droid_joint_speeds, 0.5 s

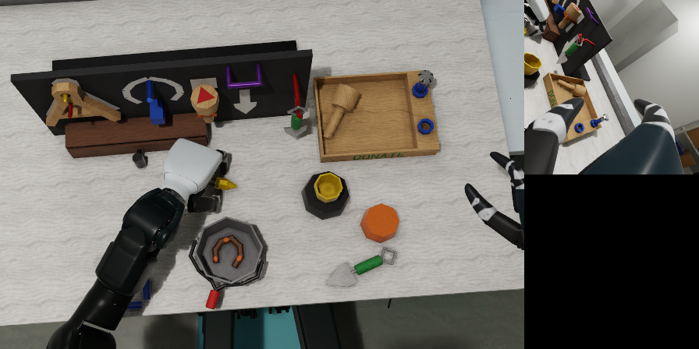R joints -6 -51 -4 -22 -15 4 -5, 443 -318 259, 76 63 -14, 48 -40 78, 57, tips -5 54 202, 1 123 199, -12 80 139, -35 88 135, -57 99 133. L joints -44 20 -27 8 50 -3 -45, 522 79 27, -9 -35 -93, 96 -28 1, 28, tips -16 83 184, -7 163 173, 5 111 123, 28 117 119, 51 127 115. Camera 150 28 1231, 30 -2 -95, -6 -100 0

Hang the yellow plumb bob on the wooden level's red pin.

[0.00, 0.00, 0.00, 0.00, 0.00, 0.00, 0.00, 0.35, 0.000, 0.000, 0.000, 0.000, 0.000, 0.000, 0.000, 0.000, 0.000, 0.000, 0.000, 0.000, 0.000, 0.000, 0.000, 0.01, 0.00, 0.00, 0.00, 0.00, -0.01, 0.01, 1.00, 0.001, 0.010, 0.003, 0.000, -0.005, -0.001, 0.000, 0.000, 0.000, 0.000, 0.000, 0.000, 0.000, 0.000, 0.000]
